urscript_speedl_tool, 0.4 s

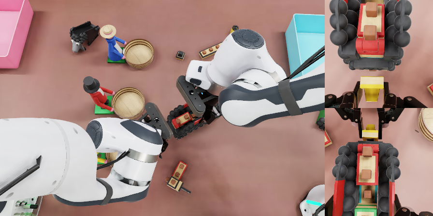R 97 778 289, -23 97 -12, -48 -1 87, 73. L -15 841 226, 45 86 23, 47 -1 -88, 31. Camera 896, -2 93 36, 100 2 0

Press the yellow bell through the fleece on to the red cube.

speedl(in_tool([-0.001, -0.002, -0.001, 0.00, 0.00, 0.00]), a=5) # right
rq_move(160) # right
speedl(in_tool([0.001, 0.000, 0.001, 0.00, 0.00, 0.00]), a=5) # left
rq_move(255) # left
